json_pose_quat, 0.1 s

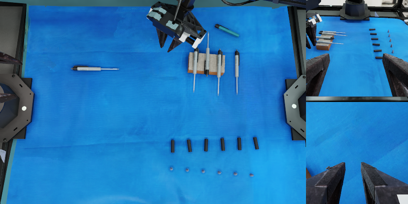R 159 -21 83, -40 30 -86, 56 83 3, 19. L -5 286 289, -2 -100 -6, -100 1 4, 63. Camera -167 20 769, 24 -1 -97, 0 -100 1
{"right": {"position": [0.159, -0.021, 0.083], "rotation": [0.245, -0.281, -0.924, -0.089], "gripper": 0.019}, "left": {"position": [-0.005, 0.286, 0.289], "rotation": [0.497, 0.520, -0.510, 0.472], "gripper": 0.063}}

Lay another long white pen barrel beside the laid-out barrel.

{"right": {"position": [0.169, -0.091, 0.086], "rotation": [0.260, -0.161, -0.951, -0.045]}}
